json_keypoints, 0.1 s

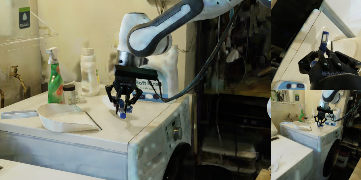R 554 110 61, 11 10 -99, 71 69 15, 24. Camera -143 1082 444, 53 -81 -25, -84 -55 0
{"arm": {"points": [541.0, 97.4, 179.1, 538.3, 94.6, 57.2, 569.6, 125.2, 63.8]}}

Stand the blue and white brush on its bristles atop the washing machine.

{"arm": {"points": [518.8, 44.8, 192.6, 540.7, 77.6, 78.8, 553.2, 91.0, 86.9]}}
